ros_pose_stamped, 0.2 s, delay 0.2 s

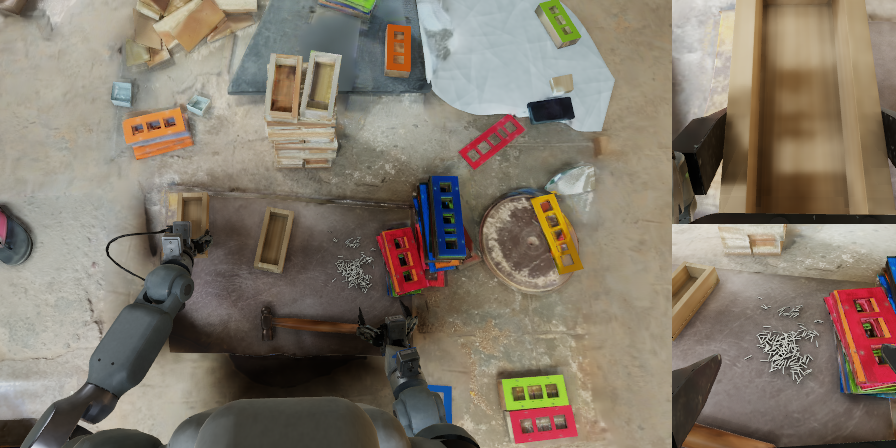R 302 -214 198, 81 13 -57, 17 -99 1, 101. L 524 279 73, 66 3 -75, 4 -100 -1, 81. Camera 126 -3 1387, 30 -8 -95, -2 -100 8
right_pose: {position: {x: 0.3017, y: -0.2137, z: 0.1976}, orientation: {x: -0.882, y: -0.077, z: -0.463, w: 0.034}}
right_gripper: {position: 0.1014}
left_pose: {position: {x: 0.5245, y: 0.2791, z: 0.0732}, orientation: {x: -0.935, y: -0.015, z: -0.354, w: 0.009}}
left_gripper: {position: 0.0808}

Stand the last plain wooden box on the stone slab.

left_pose: {position: {x: 0.4974, y: 0.2019, z: 0.0543}, orientation: {x: -0.934, y: 0.041, z: -0.355, w: -0.013}}
left_gripper: {position: 0.0401}
